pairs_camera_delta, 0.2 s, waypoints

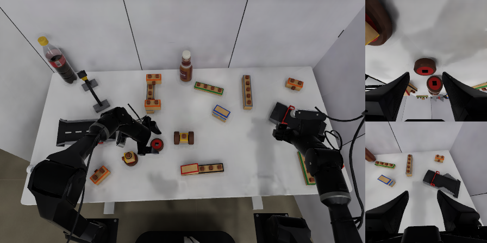R 350 17 740, 7 -35 93, 99 9 -4, 67. L -102 79 865, 49 41 77, 9 -90 42, 73. Camera 852, 0 -43 -90

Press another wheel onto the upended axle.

R: position x=+1 y=-2 z=-2 rotation rx=+0.5 ry=+0.1 rz=+0.0 grip=+1 | L: position x=+3 y=+8 z=+9 rotation rx=-0.7 ry=+0.1 rz=+0.0 grip=+1
